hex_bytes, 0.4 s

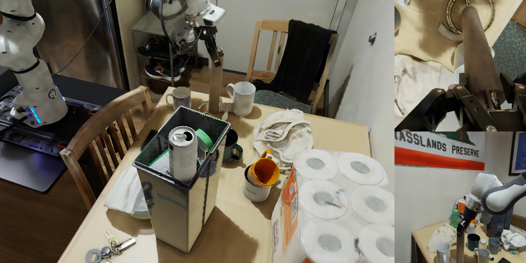R 78 629 1023, 34 94 5, -9 -2 100, 47. Camera 891, 1 70 71, 100 -1 0

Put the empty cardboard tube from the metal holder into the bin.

6F97FE54B800800800EB4
